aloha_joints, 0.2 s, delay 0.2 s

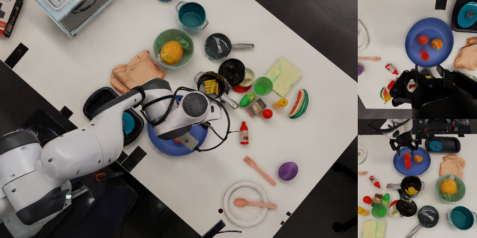R joints -22 17 -1 -113 2 132 -25, 568 -235 164, 3 0 -100, -1 100 0, 64. Camera 415 -299 1410, 9 8 -99, 66 -75 0
[-0.390, 0.298, -0.009, -1.972, 0.031, 2.307, -0.431, 0.73]

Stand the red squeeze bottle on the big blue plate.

[-0.391, 0.253, -0.012, -1.977, 0.025, 2.250, -0.436, 0.73]
